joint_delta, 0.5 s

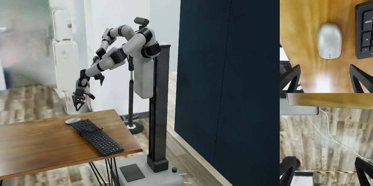R joints -53 73 -74 -142 -7 59 -58, 343 -179 185, -1 0 -100, 100 0 -1, 89. L joints -67 15 -87 -73 -49 -23 -47, 519 -3 105, 26 -2 -97, 2 100 -2, 73. Torso joints 640. Base. Camera 778 1715 822, -36 -87 -34, -92 39 0

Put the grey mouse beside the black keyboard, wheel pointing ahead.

L502502500500500504496501 B500500500
